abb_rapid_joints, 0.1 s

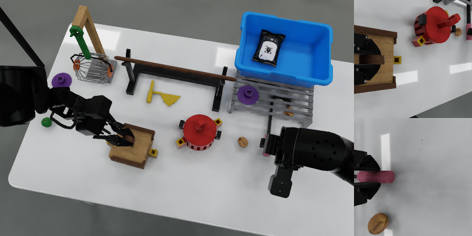R joints -62 -47 95 -91 61 -21 49, 466 -214 26, 34 0 -94, 4 100 1, 20. L joints -97 52 -151 -85 51 -23 -34, 381 212 98, -6 -65 -76, -100 9 0, 14. Camera 142 22 896, 39 7 -92, 18 -98 0
T_ROB_R: MoveAbsJ [-61.6,-47.4,95.0,-90.5,61.1,-20.5,49.5], vmax, fine, tool0;
T_ROB_R: g_MoveTo 19.8;
T_ROB_L: MoveAbsJ [-97.1,51.7,-151.1,-85.0,50.6,-22.9,-34.2], vmax, fine, tool0;
T_ROB_L: g_MoveTo 14.2;

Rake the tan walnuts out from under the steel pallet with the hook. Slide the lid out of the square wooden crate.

T_ROB_R: MoveAbsJ [-61.8,-50.6,95.4,-90.9,62.3,-21.6,46.9], vmax, fine, tool0;
T_ROB_R: g_MoveTo 6.3;
T_ROB_L: MoveAbsJ [-96.8,51.5,-151.1,-84.9,50.7,-22.5,-34.0], vmax, fine, tool0;
T_ROB_L: g_MoveTo 0.1;
